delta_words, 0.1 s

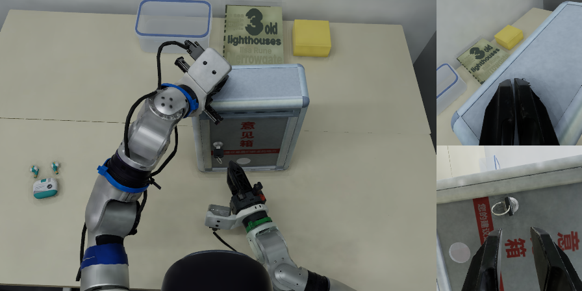R 25 723 338, -37 5 93, 13 -99 10, 22. L 8 574 451, 56 41 72, 68 28 -68, 0. Camera 870, 0 88 48, 100 0 0

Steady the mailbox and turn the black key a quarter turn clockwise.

R left 14 near 3 tipaway 3 tipright 3 L left 5 down 28 near 2 tipnear 5 ccw 1 tipleft 1
